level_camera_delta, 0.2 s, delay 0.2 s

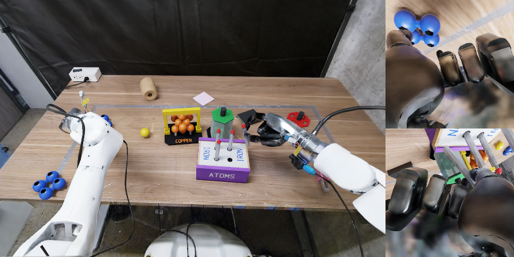R 159 470 423, -75 61 24, -25 7 -97, 8, tips -17 -151 236, -17 -170 237, -3 -138 146, 20 -138 142, 36 -148 131. L -399 566 564, 9 87 49, -98 -1 19, 53, tips -34 136 232, -34 198 232, -6 148 137, 11 154 131, 27 162 117. Camera 631, -1 73 68, 100 1 0

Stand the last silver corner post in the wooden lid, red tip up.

R467491464502508532492i500500500m500500500 L500499501500500500503t500501500i500499500m500500500r500500500
